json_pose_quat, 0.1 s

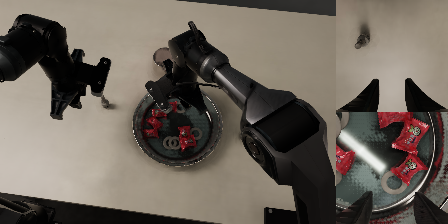R 345 -10 51, 1 0 -100, 77 64 1, 44. L 274 228 132, -1 0 -100, -100 4 1, 27. Camera -13 -19 741, 42 6 -91, 13 -99 0
{"right": {"position": [0.345, -0.010, 0.051], "rotation": [0.002, 0.423, 0.906, 0.002], "gripper": 0.044}, "left": {"position": [0.274, 0.228, 0.132], "rotation": [0.004, 0.694, -0.720, -0.003], "gripper": 0.027}}

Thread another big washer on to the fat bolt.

{"right": {"position": [0.345, -0.009, 0.030], "rotation": [0.001, 0.420, 0.908, -0.001], "gripper": 0.043}}
